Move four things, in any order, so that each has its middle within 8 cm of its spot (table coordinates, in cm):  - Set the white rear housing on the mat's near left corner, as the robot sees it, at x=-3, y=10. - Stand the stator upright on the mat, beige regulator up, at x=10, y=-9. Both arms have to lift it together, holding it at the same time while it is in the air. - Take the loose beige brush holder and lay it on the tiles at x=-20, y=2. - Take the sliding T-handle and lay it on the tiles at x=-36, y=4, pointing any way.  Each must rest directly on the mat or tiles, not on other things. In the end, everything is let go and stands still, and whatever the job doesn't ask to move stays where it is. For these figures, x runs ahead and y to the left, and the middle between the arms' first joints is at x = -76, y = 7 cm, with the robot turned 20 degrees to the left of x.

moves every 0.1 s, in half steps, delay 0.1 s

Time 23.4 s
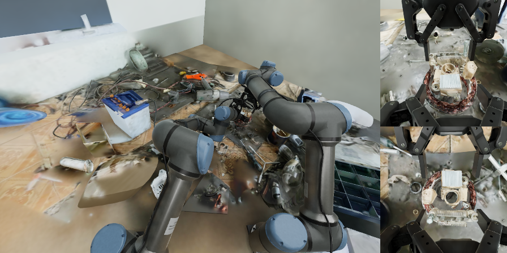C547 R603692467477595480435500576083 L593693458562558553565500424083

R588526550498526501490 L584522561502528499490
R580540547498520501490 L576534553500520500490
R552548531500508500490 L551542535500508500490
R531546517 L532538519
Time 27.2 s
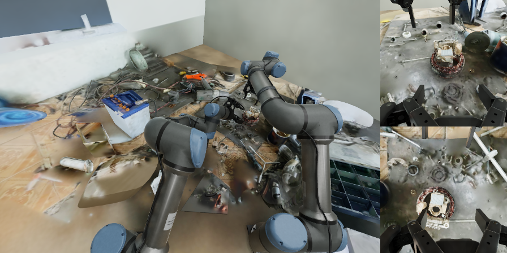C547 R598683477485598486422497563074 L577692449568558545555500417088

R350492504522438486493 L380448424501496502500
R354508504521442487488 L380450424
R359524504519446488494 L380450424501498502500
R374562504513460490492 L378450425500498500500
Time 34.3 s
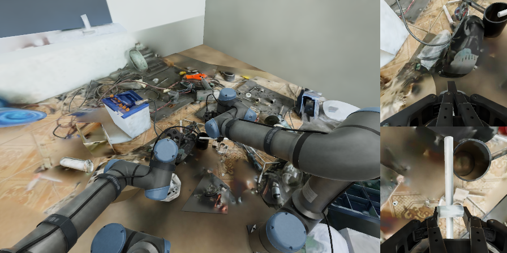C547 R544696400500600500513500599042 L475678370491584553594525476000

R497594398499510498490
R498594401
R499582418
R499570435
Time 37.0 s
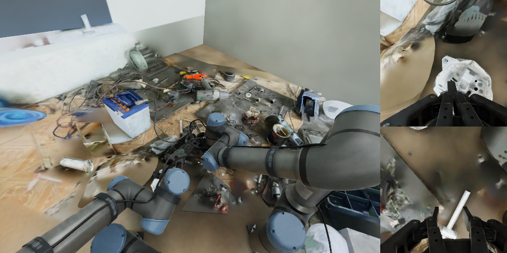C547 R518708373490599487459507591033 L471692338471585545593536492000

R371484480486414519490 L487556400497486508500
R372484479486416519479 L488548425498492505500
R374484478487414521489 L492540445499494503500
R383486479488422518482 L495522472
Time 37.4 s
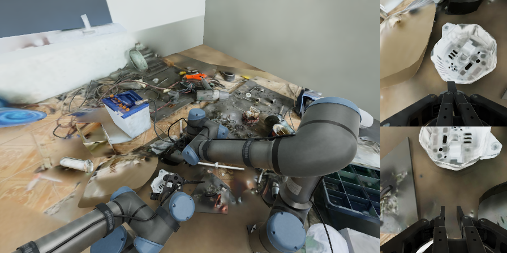C547 R494705370489596473417506555012 L468701323466584542592539498000

R395488481490430517491 L500508489
R423490486492450512488
R444492491495464509500
R472496496497482503500
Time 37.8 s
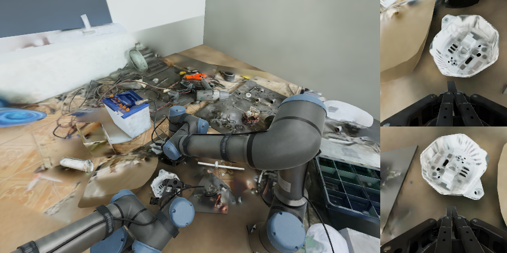C547 R479704367492593464403501522000 L468702322465584541592539499000

R486498497499492503500
hold
hold
hold
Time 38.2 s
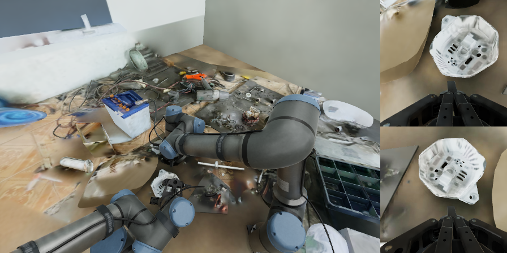C547 R477704367493593463402500519000 L468702322465584541592539499000

hold
R497516497 L498518501
R494532492 L499538503
R494548492 L496554502
R497550493 L496554502
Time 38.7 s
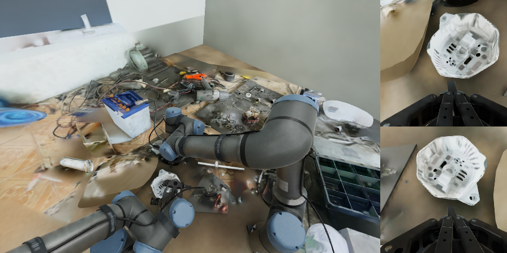C547 R476708366492593463402499519000 L469707322465584542592539499000

R498548496 L496552500
R498546496 L497548499
R497532488 L501534508
R497520482 L502522516
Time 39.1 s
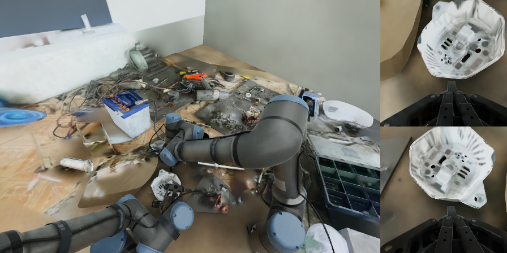C547 R476716365492593463402499519000 L468716323465584542592539499000

R498508479 L502510516
R498502486 L502504514
R499498492 L501500508
hold
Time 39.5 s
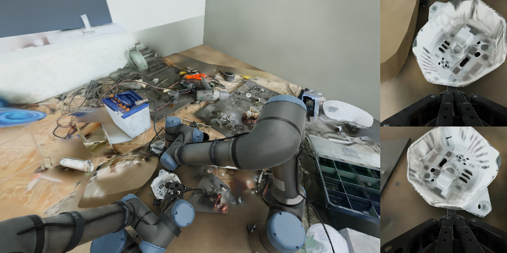C547 R476717362493593463402500519000 L469717326465584541592539498000

hold
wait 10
R503482501 L505480507
R505464507 L508464510
R523438529 L526438532
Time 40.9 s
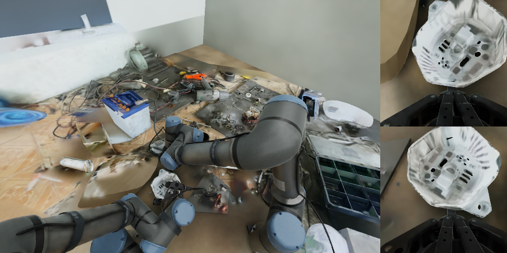C547 R476714363493593463402500519000 L469714326465584541592539498000

R537426547 L541426552
R553416565 L554414568
R555416566 L556414572
R565424573500504500500 L559424580500504500500
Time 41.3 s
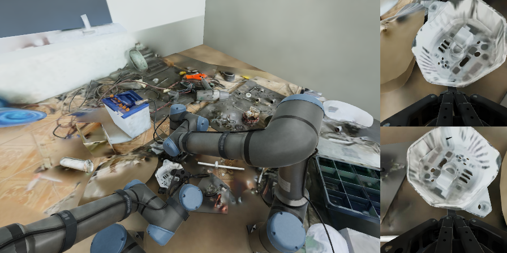C547 R485700373493593463402500519000 L478700337465584541592539498000

R569434578500508500500 L559436584500508500500
R577452583500512500500 L562452591500512500500
R581462586498514501500 L561462594500514500500
R585476586498518501500 L562476598500518500500
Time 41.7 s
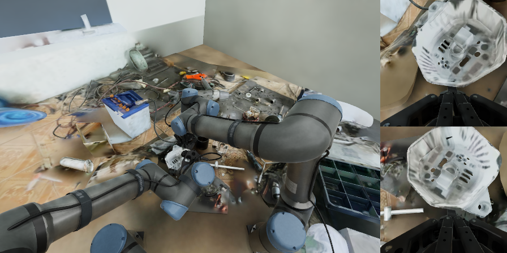C547 R499690389490593464403500525000 L489690353468584543592539492000

R585484586498522501500 L560482598502520499500
R587494585500524500500 L560492598502522499500
R587498585500524500500 L561494600502524499500
R587500585499524498500 L562498602500524500500
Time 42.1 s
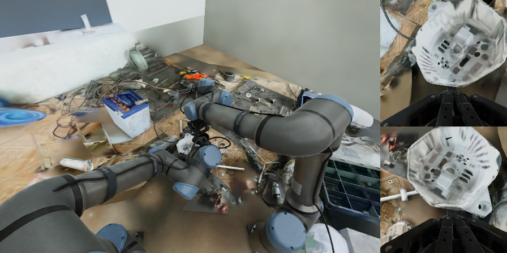C547 R515688405485593466408499539000 L500688370474584548590539479000

R588502587497524499500 L562498602500524500500
R590502586498524501500 L561500605500524500500
R589502584498524501500 L561500605500526500500
R589500584500524500500 L561500607500524500500
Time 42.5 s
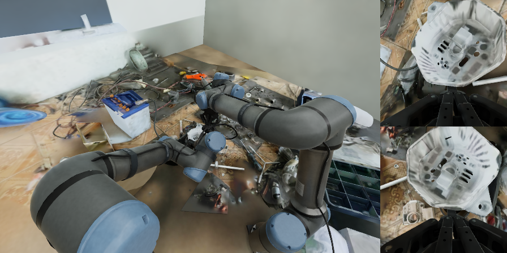C547 R531688421480593468415500553000 L512688389482584551585540465000

R590502586500526500500 L564498608499524498500
R592504585500526500500 L567498609499524498500
R589504584498526501500 L567498609500526500500
R586504583498524501500 L567502609502526499500
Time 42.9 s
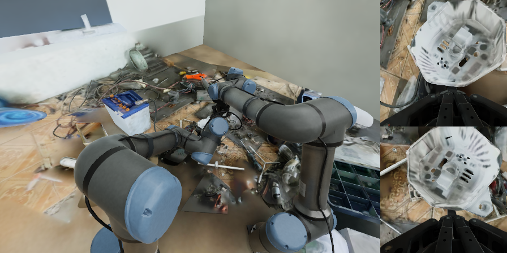C547 R548688437475593472425500566000 L524688409490584553578539452000

R586506583498524501500 L565506610502524499500
R584518582500524500500 L564516608501524497500
R583528580500524500500 L565524605500522500500
R573552572498518501500 L560548592500520500500
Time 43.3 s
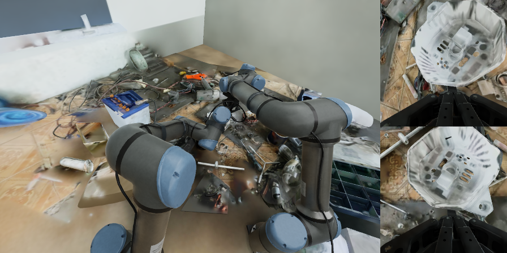C547 R564691453471593477436500577000 L536691429499584554570539441000

R564570565498514501500 L554568584500514500500
R542594545498508501500 L538592556499508498500
R527602534 L528598541
R511586517 L517582519
